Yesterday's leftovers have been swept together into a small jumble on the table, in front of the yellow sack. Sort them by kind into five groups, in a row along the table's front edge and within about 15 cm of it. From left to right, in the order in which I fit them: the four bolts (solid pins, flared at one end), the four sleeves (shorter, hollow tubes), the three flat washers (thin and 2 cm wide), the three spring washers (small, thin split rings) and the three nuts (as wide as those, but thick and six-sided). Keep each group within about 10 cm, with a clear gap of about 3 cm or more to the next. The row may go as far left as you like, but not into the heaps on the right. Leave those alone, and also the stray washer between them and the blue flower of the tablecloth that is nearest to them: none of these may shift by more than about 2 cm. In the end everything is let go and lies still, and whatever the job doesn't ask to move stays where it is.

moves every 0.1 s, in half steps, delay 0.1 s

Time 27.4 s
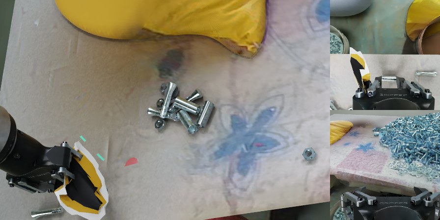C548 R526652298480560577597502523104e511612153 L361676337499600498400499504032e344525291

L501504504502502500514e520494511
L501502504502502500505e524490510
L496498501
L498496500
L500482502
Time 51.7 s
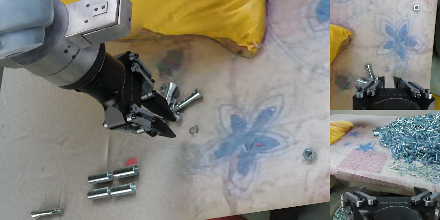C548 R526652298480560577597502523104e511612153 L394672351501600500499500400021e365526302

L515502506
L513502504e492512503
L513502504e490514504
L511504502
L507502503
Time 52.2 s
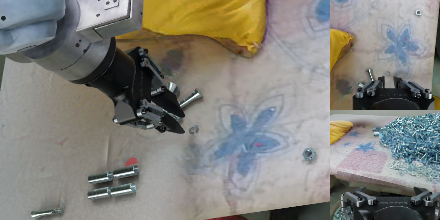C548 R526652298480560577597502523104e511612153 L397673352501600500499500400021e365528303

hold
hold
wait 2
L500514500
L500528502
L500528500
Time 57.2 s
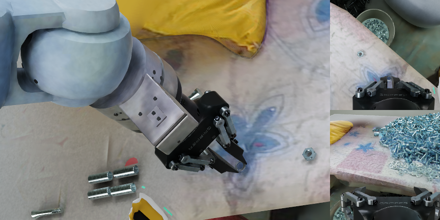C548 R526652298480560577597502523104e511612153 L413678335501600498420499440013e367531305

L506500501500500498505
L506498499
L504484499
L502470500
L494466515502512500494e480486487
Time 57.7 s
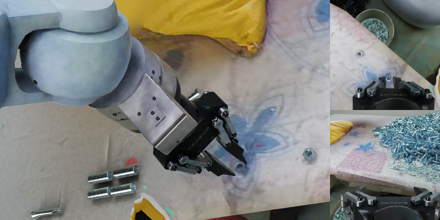C548 R526652298480560577597502523104e511612153 L413676335500600498420499440018e364532304

L486468527502524500494e480490489
L476482538502532500500
L468492550502536500500
L460500551502536500500
L458500553504538499500
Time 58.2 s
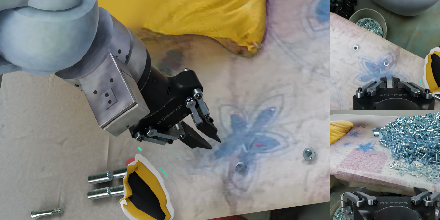C548 R526652298480560577597502523104e511612153 L407671343500600499407500464013e361529302

L459502549502538502500
L459502549500538502500
L462502551502538500500e484522503
L463502547502532500500e482522501
L478504528500520500500
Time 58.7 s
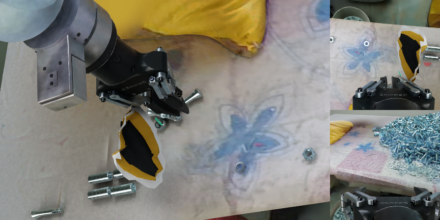C548 R526652298480560577597502523104e511612153 L396671355499600501400499500013e359532302

L486502525502518500500
L485502523502520498500
L483502523500516498500
L487502518500512500500e517498505
L492500515500510500500e523492506
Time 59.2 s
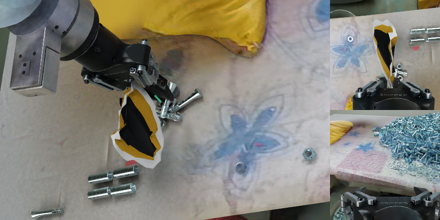C548 R526652298480560577597502523104e511612153 L392671361500600501401500516013e356535303

L490498512500512502500
L490498514502510502500
L494500511500510500500
L493500509500510500500e525490506
L494502511500508500500e534486507
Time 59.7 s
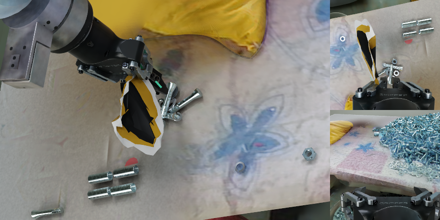C548 R526652298480560577597502523104e511612153 L390671364501600502403500526013e359534303

L491500508500506502500
L493498505
Le508496501
Le510496500
hold
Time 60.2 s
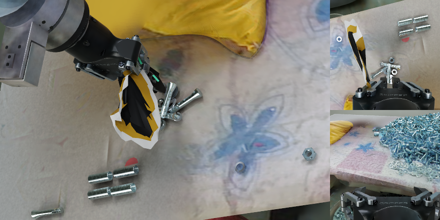C548 R526652298480560577597502523104e511612153 L388671365501600502404500528013e363532304

L504500501
hold
hold
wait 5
L498512498500504502500
L497524496500508502500
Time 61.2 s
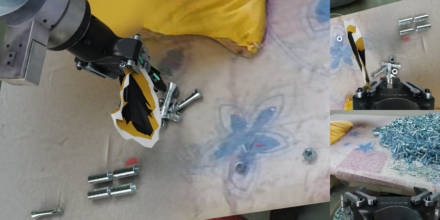C548 R526652298480560577597502523104e511612153 L389672366500600502404500529013e364532305

L497528494
L497522496e522506509
L498514500e525498506
L496508501
L496504501500500500494
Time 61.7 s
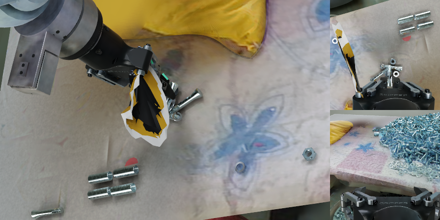C548 R526652298480560577597502523104e511612153 L389676365500600502405499532013e367534306

L498504498500500500494
L498502498
hold
L498502498
hold
L498494498
L498488498
L500470498
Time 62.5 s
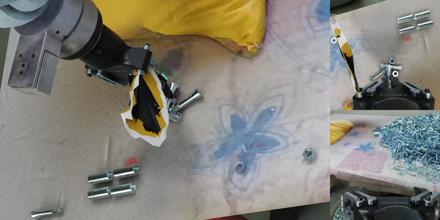C548 R526652298480560577597502523104e511612153 L389676365500600502405499532007e367533306

L500454502e510464488
L501466506e511472492
L499486504
hold
hold
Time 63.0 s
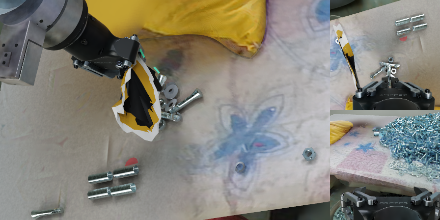C548 R526652298480560577597502523104e511612153 L388670365500600502405499532007e368529304

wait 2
L489498494500486498500
L478500489500472498500
L463500486500464500500
L459498482500462500500
L456498481500462500500
L456498479498460500500
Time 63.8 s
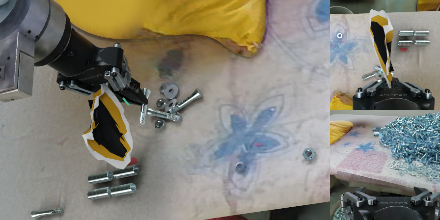C548 R526652298480560577597502523104e511612153 L382671361501600501400500504007e365527303

L456498479498460500500
L457498483500462500500
L456498481500462500500
L456498479500460500500
L456498481500460500500e461498482
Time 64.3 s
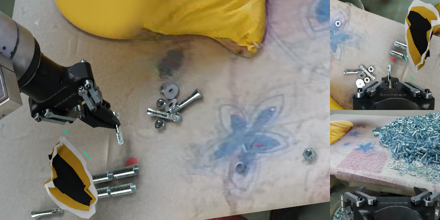C548 R526652298480560577597502523104e511612153 L372670356501600501405501468007e359524299

L458498480498460500500e456500481
L462498480500460498500
L465496483500462500500
L458498480500460500500
L458498480500460500500
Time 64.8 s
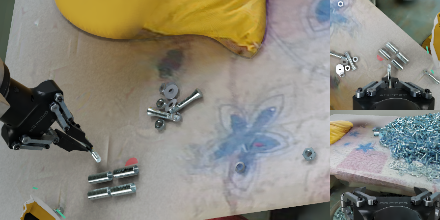C548 R526652298480560577597502523104e511612153 L361670351501600500423500436007e351524295

L456500477498460500500
L458498480500462500500
L458498480500460500500e457504475
L458498478500460498500e457506473
L465498481500460498500
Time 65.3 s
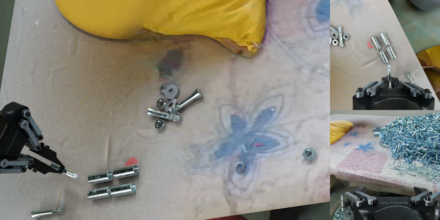C548 R526652298480560577597502523104e511612153 L350670345501600500452500412007e343524290

L461498482500460500500
L460498480500462500500
L458500478498460500500
L469512485500466498500e467518481
L476524492500472500500e470526489
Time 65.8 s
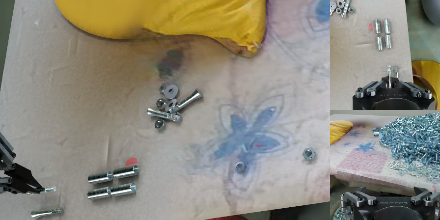C548 R526652298480560577597502523104e511612153 L341671340501600499486500401007e336525285

L491532495500484498500
L500536500
L500526500
L500516500
L500506502500500500505
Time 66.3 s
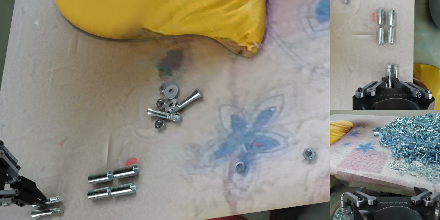C548 R526652298480560577597502523104e511612153 L339677339502600500495500400008e332530285

L500504500500500500505
hold
L500498500
L502484500
L502470500
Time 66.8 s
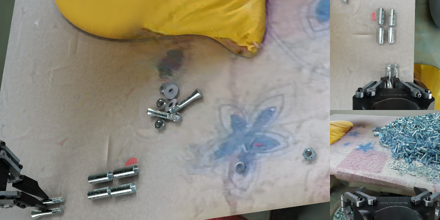C548 R526652298480560577597502523104e511612153 L339677339502600499495499400011e333530285

L521472519500502500506
L542482532500506500506
L559490541502508500500
L561496541500508500500
L561500541500508500500
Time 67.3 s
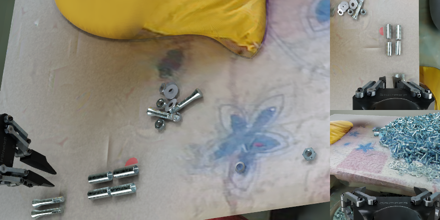C548 R526652298480560577597502523104e511612153 L347673345502600499491500400017e337528288

L562500543500508500500
L561502541500508500500e529518530
L562502543500508502500e529520528
L561500541500508500500
L564500542502508500500
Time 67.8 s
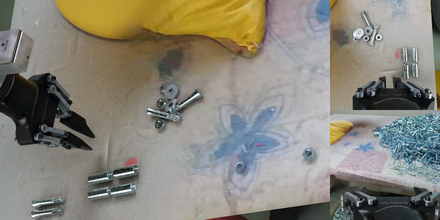C548 R526652298480560577597502523104e511612153 L363673355501600499484499401017e346532296

L560500543502508500500
L559500539500508500500
L552500536500506500500
L544500531500506500500
L534500525
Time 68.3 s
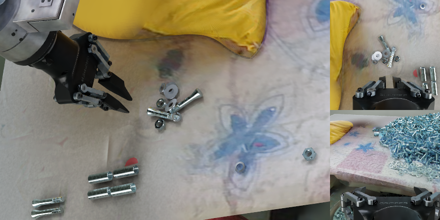C548 R526652298480560577597502523104e511612153 L377673365501600499478500402017e355535302

L528500520500502500500
L523500515
L518500511500502498500
L516500510
L514500510500502500500
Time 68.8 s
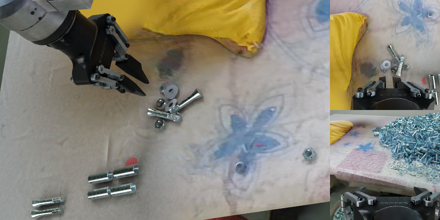C548 R526652298480560577597502523104e511612153 L382673369502600499476500403017e360537305

L513500508
L513500508
L511500506500502500500
L511500506
L507500503
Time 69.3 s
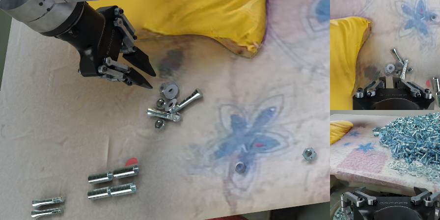C548 R526652298480560577597502523104e511612153 L385673370501600499474500403017e362538306

Le492506499
Le492506499
hold
hold
hold
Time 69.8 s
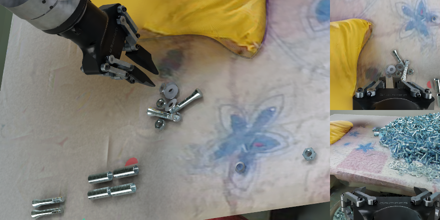C548 R526652298480560577597502523104e511612153 L386673371501600499474500403017e362539306

L498514500
L498528498
L497528496
L500520498
L500512502
L500508502
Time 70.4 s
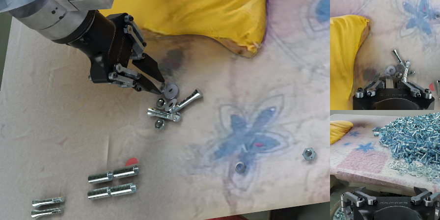C548 R526652298480560577597502523104e511612153 L385678370501600499475499403017e362542307

L502504502500502500492
L502500502500502500492
L502500502500500500495
hold
hold
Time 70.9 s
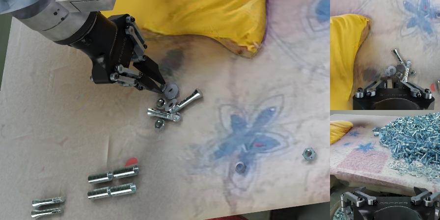C548 R526652298480560577597502523104e511612153 L385678371502600499474499403012e362542307

hold
L502492500
L500486500
L500468502
L500456502
L499468504
L498488502
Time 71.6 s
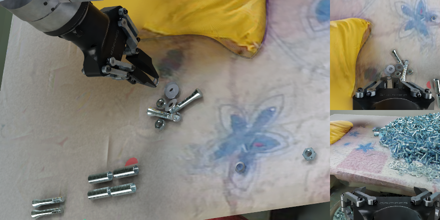C548 R526652298480560577597502523104e511612153 L386673371501600499474499403012e362539306

hold
hold
L518500477500492500500
L539500455500486500500
L538498461500492498500
L539496463500490498500
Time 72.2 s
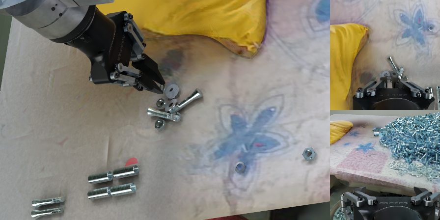C548 R526652298480560577597502523104e511612153 L390672365501600499480499402012e361536305

L544496456500484500500
L556498444500486500500
L537498464500492500500
L537498464500492498500
L544498458502486500500
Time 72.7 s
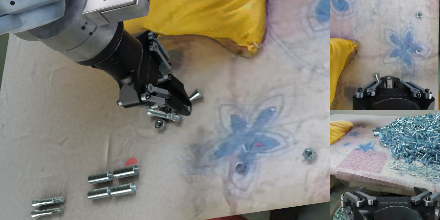C548 R526652298480560577597502523104e511612153 L400672355501600499492499400012e361533304

L554498445500484500500
L536498462500490500500
L537498464500492498500e524480500
L544498456500486498500e533476501
L546498448500486502500
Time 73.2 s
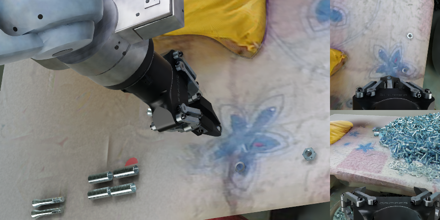C548 R526652298480560577597502523104e511612153 L411672345503600500506500400012e363531304

L529500465500492502500
L531504469500494500500e533486503
L531510469500490500500e543484505
L517522477
L501532494
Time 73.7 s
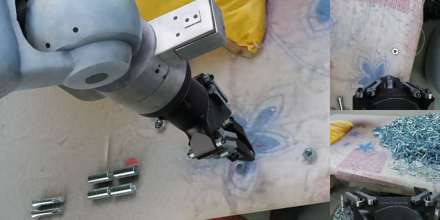C548 R526652298480560577597502523104e511612153 L419673336502600500515500401012e370528305

L496528499e532504509
L498516500e535494504
L495504507502500502507
L497500507500500502507
L499498504500500500505
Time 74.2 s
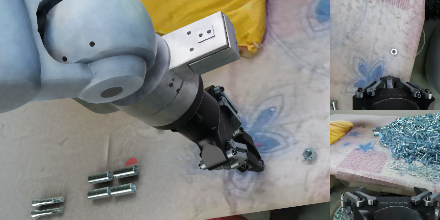C548 R526652298480560577597502523104e511612153 L419678335502600500515499401015e374529306

L499498504
L498484502e513478492
L498468502e514466488
L482472513502490502500
L465484522502478500500
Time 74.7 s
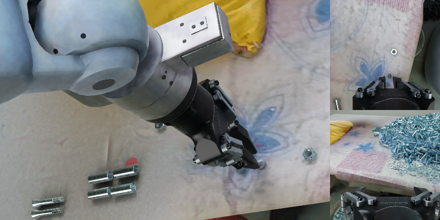C548 R526652298480560577597502523104e511612153 L419674335502600500517499401018e375526305

L447494533500470500500
L438498543502464500500
L458500531502476500500e495494497
L458502525500476500500e504492497
L447498535502468500500
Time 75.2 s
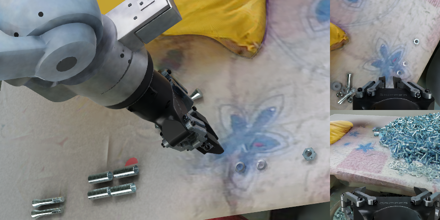C548 R526652298480560577597502523104e511612153 L408673342503600500540499409018e369525303

L453498534502476500500
L454500530502476500500
L453500532502470498500e502496500
L456502525500476500500e514492500
L458498527500480502500
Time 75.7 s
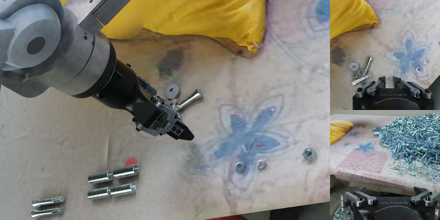C548 R526652298480560577597502523104e511612153 L397673349504600502562499422018e367525302

L468498526502480500500
L465500522502482500500
L472502515500486500500e514498502
L478500514500488500500e523494504
L480498513500490502500
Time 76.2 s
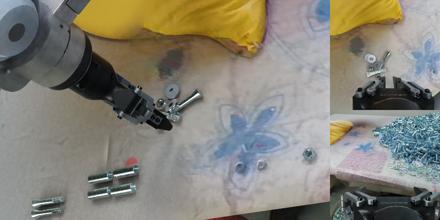C548 R526652298480560577597502523104e511612153 L390673354504600503573499432018e367525302

L484498513502492502500
L487500510502492500500
L487500506500492500500
L485500508500492500500e515498504
L487502508500494500500e519498503
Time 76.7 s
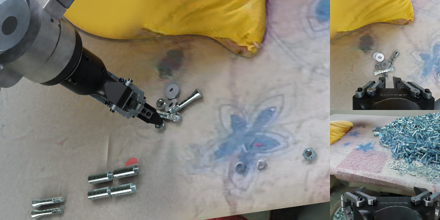C548 R526652298480560577597502523104e511612153 L387673356504600504578499438018e368525302

L489500506
L496500503
L500500502
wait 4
L500512500
L498526502
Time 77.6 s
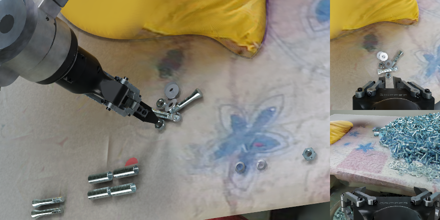C548 R526652298480560577597502523104e511612153 L385673357504600504579500439018e370525303

L498528500
L500520500
L500512500
L500508500
L500504500500500500491
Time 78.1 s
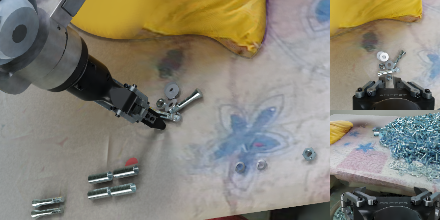C548 R526652298480560577597502523104e511612153 L385678357503600504579500439018e370528305

L502502502500500500491
L502502502500500500494
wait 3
L502494498500500500505
L500486498
L500470498
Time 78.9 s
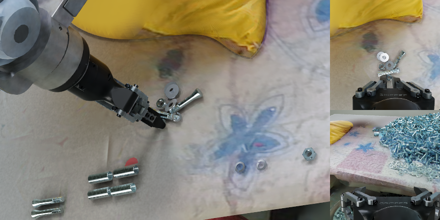C548 R526652298480560577597502523104e511612153 L385678357503600504579500439014e370528305

L499454504
L499466504
L496486503
L496498499
L494500499
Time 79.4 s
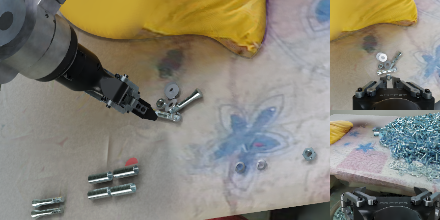C548 R526652298480560577597502523104e511612153 L386672358504600504579500439014e370524303

L494498501
L496498501
hold
hold
L525500490500514500500
L551500479500528500500
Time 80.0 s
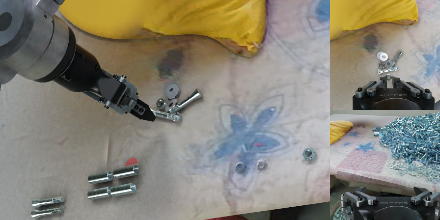C548 R526652298480560577597502523104e511612153 L385672357503600504578500438014e371524303

L572500472498532500500
L574498472498532500500
L563498476500526500500
L563500474500526500500e508498501
L567500473500530500500e507502503
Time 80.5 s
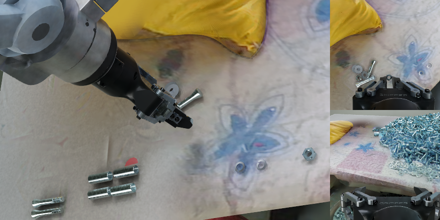C548 R526652298480560577597502523104e511612153 L400672351503600503560500420014e378522303

L568500473498526498500
L564502471498526500500
L570502470500530500500e517506505
L564502471500526500500e505510505
L566502471498524498500
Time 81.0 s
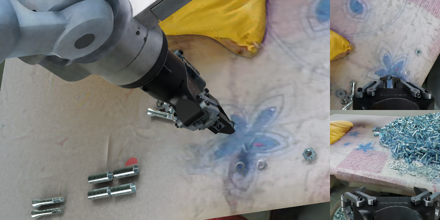C548 R526652298480560577597502523104e511612153 L415672345502600502538501407014e382522303

L568502471498528500500
L564502471498528500500
L564502471498528500500e511514508
L566502471500528500500e508520511
L568502471498524498500
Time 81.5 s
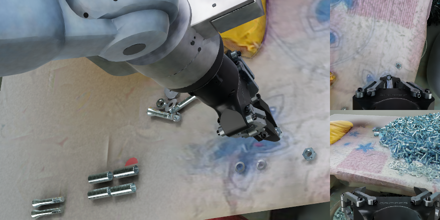C548 R526652298480560577597502523104e511612153 L430672339501600501514501401014e387524305

L552508473498526500500
L545512480500528500500e516520510
L528524487498516500500e496534515
L515534492
L504528497
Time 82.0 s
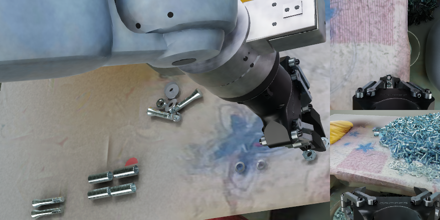C548 R526652298480560577597502523104e511612153 L440675334501600500495500400014e391528307

L502518498
L502508500500500498514e485514507
L502504500500500498505e483512505
L504500497
L506498497
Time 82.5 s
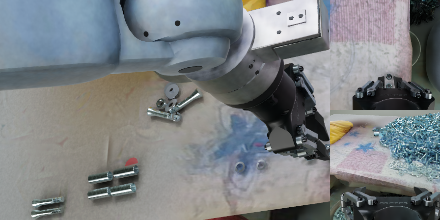C548 R526652298480560577597502523104e511612153 L440678334502600499496499400021e389532308

L504484497
L504470499
L484472515502488500509
L464480526502474498509
L447492535502468498507
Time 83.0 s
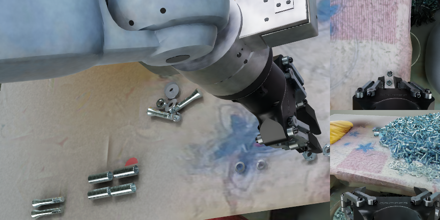C548 R526652298480560577597502523104e511612153 L438673336502600500502500400023e386529307

L442498540502470498500
L449500535502474498500
L447502535500474498500
L443502538500472498500e485494496
L445502537502474500500e495490495
